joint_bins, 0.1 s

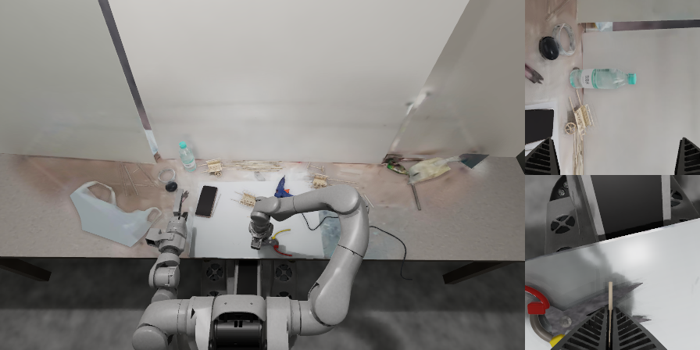R joints 25 -27 -132 -120 5 -7 53, 369 -54 30, 0 0 -100, 23 97 0, 2. L joints 126 -11 -10 -168 -97 12 56, 440 262 269, 94 2 -34, 34 1 94, 118. Camera -84 -44 1383, 51 -1 -86, 1 -100 2

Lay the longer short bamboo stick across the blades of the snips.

128 128 127 128 126 130 127 0 128 128 128 128 128 128 128 252
